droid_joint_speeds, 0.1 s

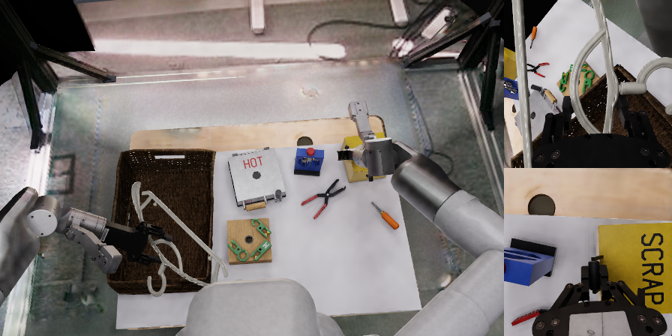R joints 70 54 -91 -85 109 35 -33, 547 -288 107, 50 5 -87, 8 -100 -1, 12. L joints -90 79 114 -98 -37 -52 -64, 281 202 235, -21 -83 -51, -70 49 -51, 50. Camera 14 -5 1238, 41 -1 -91, -7 -100 -2

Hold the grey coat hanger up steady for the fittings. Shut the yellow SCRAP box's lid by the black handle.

[0.00, 0.00, 0.00, 0.00, 0.00, 0.00, 0.00, 0.46, 0.00, 0.00, 0.00, 0.00, 0.00, 0.00, 0.00, 0.87]
